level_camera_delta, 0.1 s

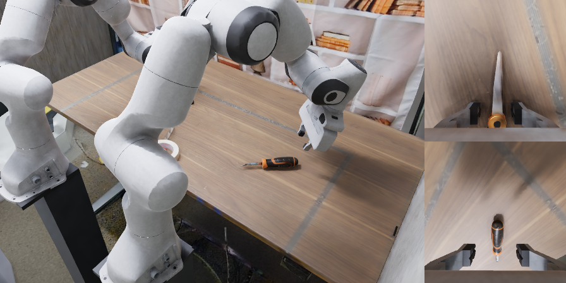R 302 731 851, -35 93 -2, 5 0 -100, 56. L -178 830 1289, 0 100 -1, 81 0 59, 42. Camera 845, 0 66 75, 100 -1 0

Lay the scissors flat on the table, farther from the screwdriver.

R500500500500500500502 L500503504501501501502
